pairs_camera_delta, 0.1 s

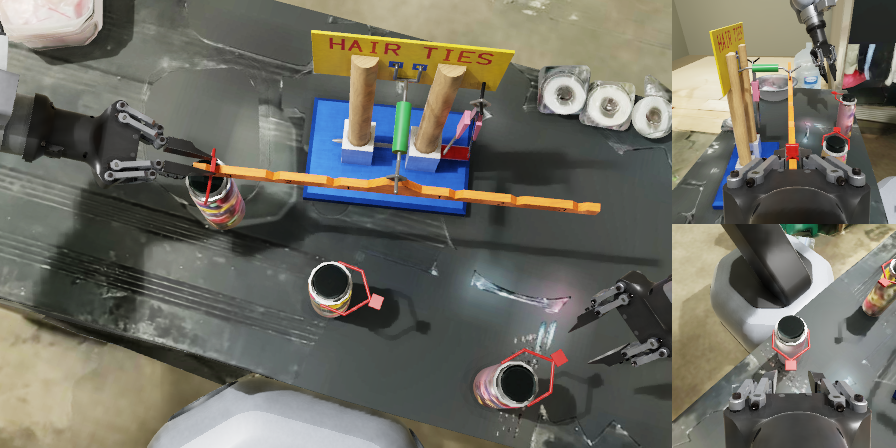R 283 136 929, -41 43 81, -50 -84 19, 39. L -142 -65 906, 91 19 38, -10 97 -23, 15. Camera 1134, 0 -22 -98

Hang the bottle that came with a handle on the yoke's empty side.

R: position x=-2 y=+3 z=+6 rotation rx=+0.1 ry=+0.0 rz=+0.0 grip=-9 | L: position x=+0 y=+0 z=+0 rotation rx=-0.1 ry=+0.0 rz=-0.1 grip=-15
